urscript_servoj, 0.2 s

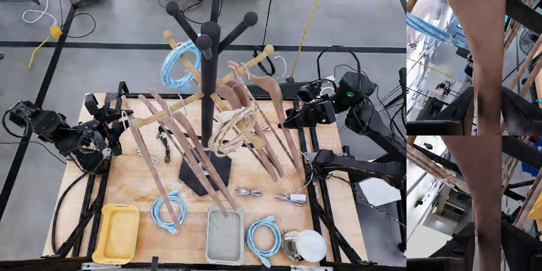R joints -35 45 60 -13 -61 65, 0 -204 434, -42 91 0, 43 20 -88, 19. L joints -29 41 58 -14 -55 63, 18 215 433, 42 -91 2, -44 -22 -87, 18. Camera -308 11 1026, 42 1 -91, 2 -100 0
servoj([-0.6079, 0.7791, 1.0433, -0.2270, -1.0571, 1.1339]) # right
rq_move(194) # right
servoj([-0.5050, 0.7220, 1.0191, -0.2515, -0.9644, 1.1058]) # left
rq_move(196) # left

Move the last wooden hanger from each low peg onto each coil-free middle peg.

servoj([-0.6511, 0.8198, 1.1099, -0.2431, -1.1140, 1.1432]) # right
rq_move(255) # right
servoj([-0.5561, 0.7597, 1.0832, -0.2724, -1.0326, 1.1118]) # left
rq_move(255) # left
